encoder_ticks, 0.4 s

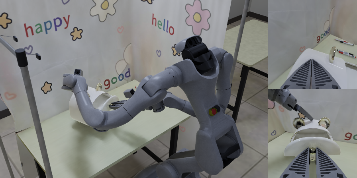R joints -70 3 -54 -125 -5 -45 -34, 429 170 196, 86 28 -42, 31 -95 0, 20. L joints 30 55 8 -103 -27 51 -51, 620 242 250, 52 -55 -65, -73 -69 -1, 0. Camera -794 1015 1332, 63 -53 -56, -64 -77 0
1247,2079,1434,628,1995,1536,1658,20,2390,2679,2143,879,1737,2632,1471,0

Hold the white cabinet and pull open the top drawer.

1191,2027,1408,575,1981,1552,1641,5,2389,2679,2146,881,1738,2634,1471,0
